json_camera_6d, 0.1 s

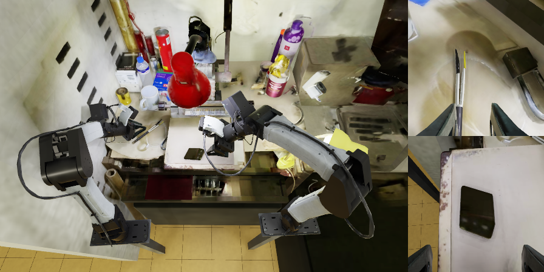R 20 29 757, -64 37 67, 9 -84 54, 72. L -278 -41 953, 64 -12 76, 71 48 -52, 29. Camera 855, -2 -53 -85
{"right": {"position": [0.020, 0.029, 0.757], "rotation": [-0.760, -0.407, -0.507, 0.086, -0.836, 0.542], "gripper": 0.072}, "left": {"position": [-0.278, -0.041, 0.953], "rotation": [0.304, -0.868, -0.392, 0.705, 0.482, -0.520], "gripper": 0.029}}

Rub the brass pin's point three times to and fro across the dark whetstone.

{"done": true}
